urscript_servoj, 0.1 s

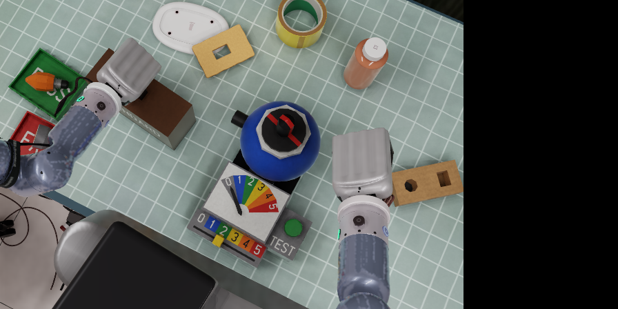R joints 73 -46 33 -117 34 44 -100, 450 -117 280, 0 2 -100, 87 48 1, 72, tips -14 49 150, -28 133 148, -27 76 81, -46 83 80, -63 89 75. L joints -52 -72 -16 -104 8 56 80, 453 284 125, -2 0 -100, 99 -12 -2, 19, tips 13 74 141, 28 110 138, 26 80 79, 43 81 74, 61 89 69. Camera 230 -36 1109, 19 10 -98, 47 -88 0
servoj([1.2760, -0.7982, 0.5723, -2.0415, 0.5867, 0.7692, -1.7424]) # right
rq_move(75) # right
set_thumb([-0.014, 0.049, 0.150]) # right
set_index([-0.028, 0.133, 0.148]) # right
set_middle([-0.027, 0.076, 0.081]) # right
set_ring([-0.046, 0.083, 0.080]) # right
set_little([-0.063, 0.089, 0.075]) # right
servoj([-0.9049, -1.2543, -0.2838, -1.8066, 0.1413, 0.9859, 1.3911]) # left
rq_move(207) # left
set_thumb([0.013, 0.074, 0.141]) # left
set_index([0.028, 0.110, 0.138]) # left
set_middle([0.026, 0.080, 0.079]) # left
set_ring([0.043, 0.081, 0.074]) # left
set_little([0.061, 0.089, 0.069]) # left

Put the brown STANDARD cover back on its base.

rq_move(61) # right
servoj([-0.9021, -1.2601, -0.2819, -1.8034, 0.1459, 0.9865, 1.3902]) # left
rq_move(255) # left
